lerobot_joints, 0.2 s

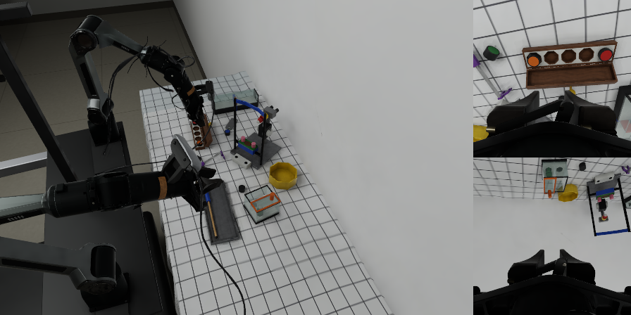R joints -1 45 -40 38 30 -38, 281 -235 290, 86 28 -43, -26 96 9, 23. L joints -24 91 -56 4 40 -16, 332 200 101, 31 -5 -95, 15 99 0, 31. Camera 199 -694 836, 20 67 -72, 96 -28 0
{"right_j1.pos": -0.7, "right_j2.pos": 44.8, "right_j3.pos": -39.8, "right_j4.pos": 38.3, "right_j5.pos": 29.6, "right_j6.pos": -37.6, "right_grip.pos": 23, "left_j1.pos": -23.7, "left_j2.pos": 91.3, "left_j3.pos": -56.5, "left_j4.pos": 4.4, "left_j5.pos": 39.8, "left_j6.pos": -15.6, "left_grip.pos": 31}

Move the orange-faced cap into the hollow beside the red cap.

{"right_j1.pos": -0.7, "right_j2.pos": 44.8, "right_j3.pos": -39.8, "right_j4.pos": 38.3, "right_j5.pos": 29.6, "right_j6.pos": -37.6, "right_grip.pos": 24, "left_j1.pos": -30.0, "left_j2.pos": 89.2, "left_j3.pos": -47.2, "left_j4.pos": 8.7, "left_j5.pos": 29.5, "left_j6.pos": -22.0, "left_grip.pos": 33}
